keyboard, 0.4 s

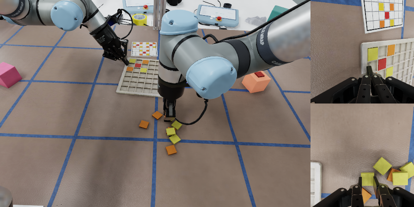R 56 485 381, 0 100 0, 0 0 -100, 24. L -105 479 659, 54 84 -5, 83 -55 -9, 0. Camera 500, 3 75 67, 100 -3 0

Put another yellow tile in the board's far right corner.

R> r13 w2 q1 x24
